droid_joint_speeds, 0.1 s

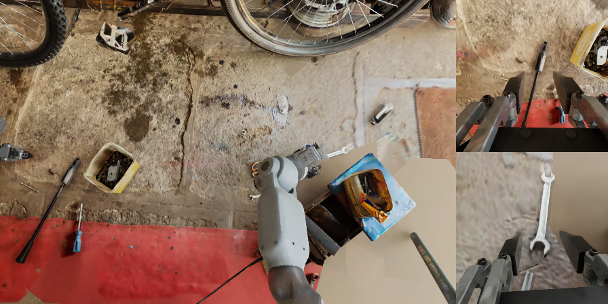R joints -35 76 13 38 61 -4 48, 567 -461 30, 34 -55 -77, -85 -53 1, 49. L joints -30 -32 100 -83 -120 41 -16, 494 366 224, 14 -6 -99, -11 -99 5, 36. Camera 322 -163 1028, 25 -1 -97, 4 -100 2

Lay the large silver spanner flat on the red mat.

[0.20, -0.03, -0.03, -0.53, -0.01, 0.10, -0.45, 0.52, 0.00, 0.00, 0.00, 0.00, 0.00, 0.00, 0.00, 0.65]
